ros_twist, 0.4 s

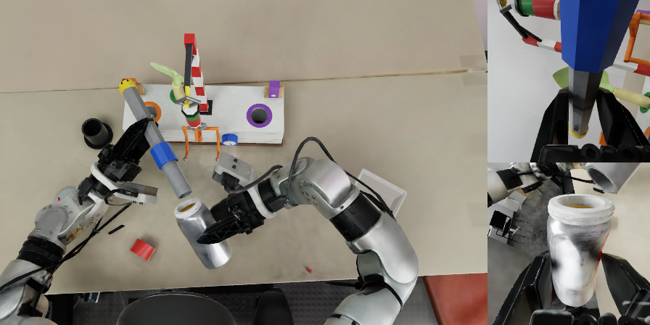R 207 6 148, -34 84 -42, 69 -8 -72, 48. L 367 105 171, 71 -62 33, 13 -34 -93, 26. Camera 79 -54 924, 29 0 -96, 1 -100 0

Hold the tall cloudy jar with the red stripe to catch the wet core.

right_twist: {linear: {x: 0.000, y: 0.000, z: 0.000}, angular: {x: 0.00, y: 0.00, z: 0.00}}
right_gripper: {position: 0.005}
left_twist: {linear: {x: 0.000, y: -0.001, z: -0.001}, angular: {x: 0.00, y: 0.00, z: 0.00}}
left_gripper: {position: 0.000}
